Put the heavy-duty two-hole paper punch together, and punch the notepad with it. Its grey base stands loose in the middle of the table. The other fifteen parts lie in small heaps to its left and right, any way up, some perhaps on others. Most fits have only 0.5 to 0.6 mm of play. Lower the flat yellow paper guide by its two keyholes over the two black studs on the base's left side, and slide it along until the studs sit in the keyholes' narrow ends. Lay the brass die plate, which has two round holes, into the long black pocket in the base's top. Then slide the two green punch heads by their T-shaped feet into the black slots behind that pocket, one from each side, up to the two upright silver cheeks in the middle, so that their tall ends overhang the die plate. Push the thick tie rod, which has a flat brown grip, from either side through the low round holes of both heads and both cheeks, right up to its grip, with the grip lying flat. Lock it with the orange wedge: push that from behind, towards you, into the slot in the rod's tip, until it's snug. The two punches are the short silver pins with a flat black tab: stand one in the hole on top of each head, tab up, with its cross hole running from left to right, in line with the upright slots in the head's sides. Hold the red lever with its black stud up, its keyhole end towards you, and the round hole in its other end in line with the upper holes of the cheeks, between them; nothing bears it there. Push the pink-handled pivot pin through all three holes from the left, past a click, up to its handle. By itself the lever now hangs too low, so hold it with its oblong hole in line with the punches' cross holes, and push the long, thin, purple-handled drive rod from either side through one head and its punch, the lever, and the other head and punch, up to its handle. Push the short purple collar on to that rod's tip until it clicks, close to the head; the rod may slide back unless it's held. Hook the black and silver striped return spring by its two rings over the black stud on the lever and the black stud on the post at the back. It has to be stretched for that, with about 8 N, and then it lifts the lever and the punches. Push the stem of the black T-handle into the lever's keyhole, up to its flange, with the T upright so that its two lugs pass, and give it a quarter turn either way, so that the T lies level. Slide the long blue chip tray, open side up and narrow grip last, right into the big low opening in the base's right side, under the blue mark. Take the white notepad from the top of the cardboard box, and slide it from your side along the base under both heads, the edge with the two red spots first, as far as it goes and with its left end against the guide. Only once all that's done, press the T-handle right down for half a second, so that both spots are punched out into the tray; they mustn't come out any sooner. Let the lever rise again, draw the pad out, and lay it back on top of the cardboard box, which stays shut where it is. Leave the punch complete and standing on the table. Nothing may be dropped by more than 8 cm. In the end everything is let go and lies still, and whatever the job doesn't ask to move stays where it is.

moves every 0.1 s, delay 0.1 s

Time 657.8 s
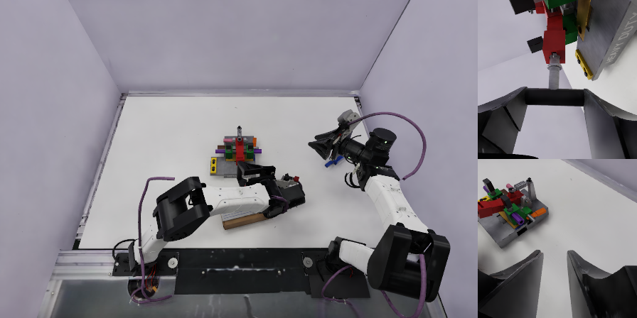C559 R563663365430519569570499571026 L504684349472536589495592461066

L488507509498496503490
L488506508498496504490
L488505504498497506490
L489505504498497506490
L489505504498497506490
L489505504498497506490
L488505506498497506490
L487506508498497506490
L487506508498497506490
L487506508498497506490
L487506508498497506490
